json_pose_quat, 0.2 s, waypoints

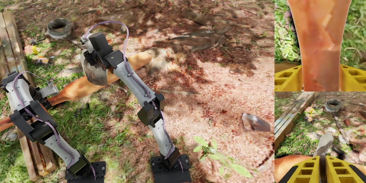R 471 154 369, 68 59 -43, 66 -75 0, 8. L 328 416 165, 19 -13 -97, -83 -54 -9, 47. Camera -158 -41 918, 57 -4 -82, -8 -100 -1
{"right": {"position": [0.471, 0.154, 0.369], "rotation": [0.186, -0.792, -0.299, -0.499], "gripper": 0.008}, "left": {"position": [0.328, 0.416, 0.165], "rotation": [0.010, 0.871, -0.478, 0.113], "gripper": 0.047}}

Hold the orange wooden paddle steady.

{"right": {"position": [0.470, 0.154, 0.371], "rotation": [0.187, -0.791, -0.299, -0.501], "gripper": 0.000}, "left": {"gripper": 0.039}}
